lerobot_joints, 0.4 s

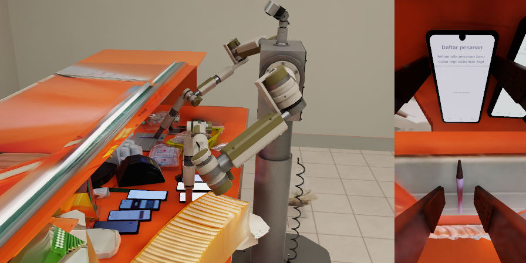R joints -32 35 -90 -141 -41 58, 619 -468 31, 56 0 -83, -1 100 0, 39. L joints 34 61 -108 -56 84 -91, 345 177 14, 1 0 -100, 15 -99 0, 83. Camera 98 1766 884, 12 -93 -34, -99 -13 0
{"right_j1.pos": -31.7, "right_j2.pos": 34.7, "right_j3.pos": -89.8, "right_j4.pos": -140.9, "right_j5.pos": -41.0, "right_j6.pos": 58.1, "right_grip.pos": 47, "left_j1.pos": 34.2, "left_j2.pos": 61.4, "left_j3.pos": -108.2, "left_j4.pos": -56.0, "left_j5.pos": 84.4, "left_j6.pos": -90.5, "left_grip.pos": 99}

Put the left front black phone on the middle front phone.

{"right_j1.pos": -31.1, "right_j2.pos": 34.2, "right_j3.pos": -90.7, "right_j4.pos": -140.6, "right_j5.pos": -41.5, "right_j6.pos": 57.9, "right_grip.pos": 47, "left_j1.pos": 34.2, "left_j2.pos": 61.4, "left_j3.pos": -108.1, "left_j4.pos": -55.9, "left_j5.pos": 84.3, "left_j6.pos": -90.5, "left_grip.pos": 52}
